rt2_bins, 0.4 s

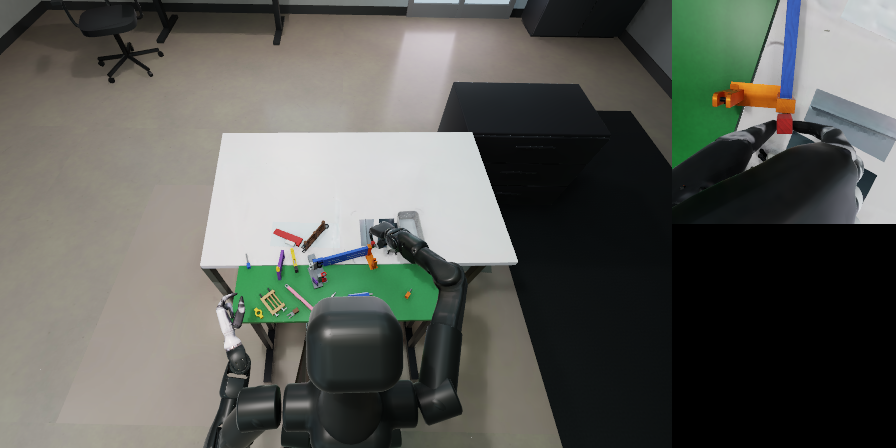R 595 -150 78, -4 16 -99, 94 33 1, 13, tips 3 95 165, 2 130 184, -10 96 122, -27 101 119, -48 106 117. L 360 341 168, 82 -53 21, 42 82 40, 14, tips -4 106 162, -3 142 170, 7 110 114, 24 113 115, 42 111 114. Camera -88 40 1249, 56 -3 -83, -4 -100 1

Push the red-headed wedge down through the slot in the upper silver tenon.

0 129 128 125 128 128 128 255 128 128 128 128 128 128 128 128 128 128 128 128 128 128 128 128 128 128 128 128 128 201 128 128 128 128 128 128 128 128 128 128 128 128 128 128 128
